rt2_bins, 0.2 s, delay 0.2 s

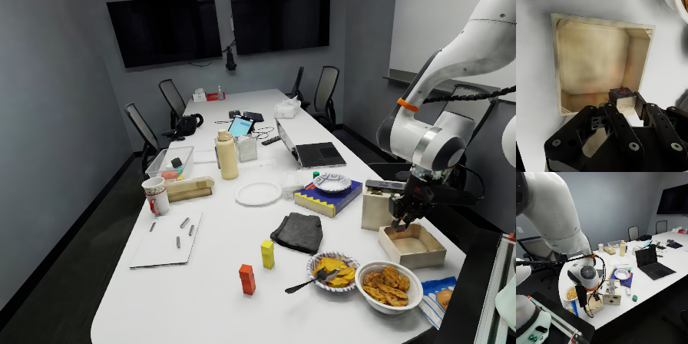R 308 -188 90, 24 16 -96, 61 74 28, 32. Camera 109 562 630, 66 -62 -43, -72 -69 -10

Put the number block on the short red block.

0 128 128 128 128 128 128 255
